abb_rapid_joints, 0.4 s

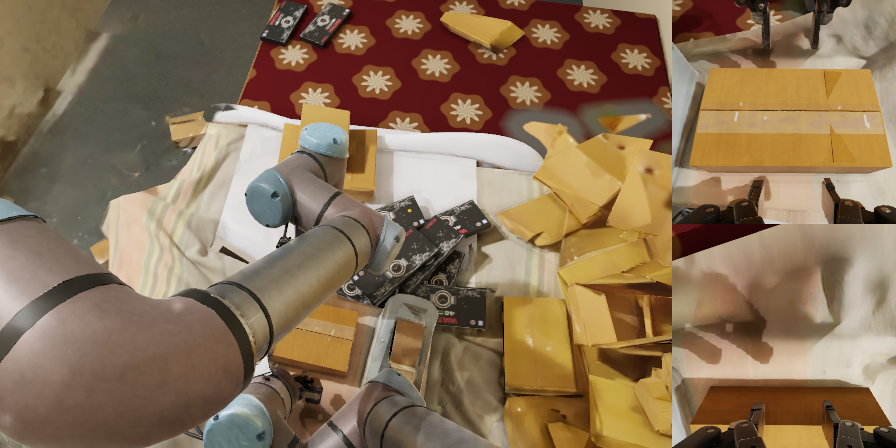R joints 136 -78 138 -165 -110 52, 282 110 75, 42 -6 -91, 15 99 0, 50. L joints 60 -66 104 -105 -99 -19, 450 85 76, -41 6 -91, 15 99 0, 49. Camera 113 15 940, 48 3 -88, 7 -100 0
T_ROB_R: MoveAbsJ [135.8,-77.5,137.9,-165.4,-109.7,52.1], vmax, fine, tool0;
T_ROB_R: g_MoveTo 49.7;
T_ROB_L: MoveAbsJ [60.2,-65.5,104.3,-104.9,-99.2,-18.8], vmax, fine, tool0;
T_ROB_L: g_MoveTo 49.2;

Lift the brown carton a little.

T_ROB_R: MoveAbsJ [135.3,-75.4,138.3,-168.3,-109.6,51.6], vmax, fine, tool0;
T_ROB_R: g_MoveTo 50.3;
T_ROB_L: MoveAbsJ [60.0,-64.6,105.2,-106.9,-99.2,-18.9], vmax, fine, tool0;
T_ROB_L: g_MoveTo 49.6;
